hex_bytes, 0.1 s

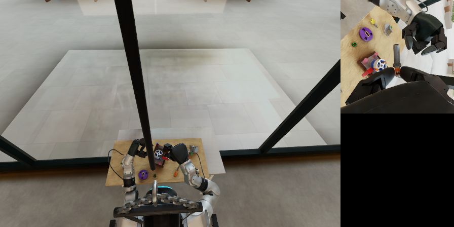R -13 733 374, -74 60 29, -41 -75 51, 8, tips -25 72 122, -24 88 121, -58 39 54. L -87 727 393, 99 2 -11, 8 -78 62, 24, tips 13 65 125, 13 93 124, 46 35 50. Camera 1056, 1 75 66, 100 -1 0

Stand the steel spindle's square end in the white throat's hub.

7D484380D73A85E8A5FFF8008008008008008008008008007E483A84B7B9792838C75800800800800800800800800800
